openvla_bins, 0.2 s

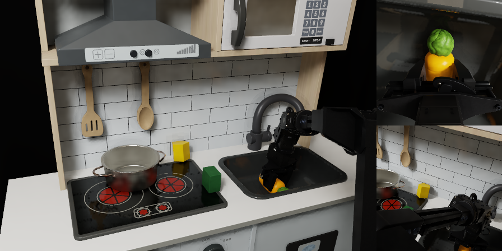R 201 133 805, -11 86 50, -88 15 -46, 35. Camera 467, 3 -92 -39

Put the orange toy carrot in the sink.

128 128 128 127 128 128 235
